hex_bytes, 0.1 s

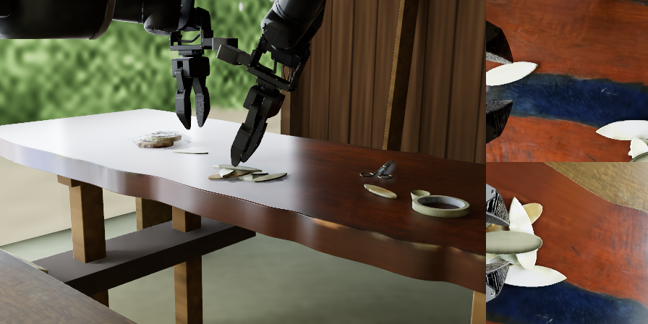R -7 266 1211, -36 92 14, 38 1 93, 42. L -120 223 1421, 4 100 -4, -56 -1 -83, 42. Camera 300, 0 22 98, 100 0 0

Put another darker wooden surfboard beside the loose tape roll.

7F680681B8008008008AB80080080080080080088E
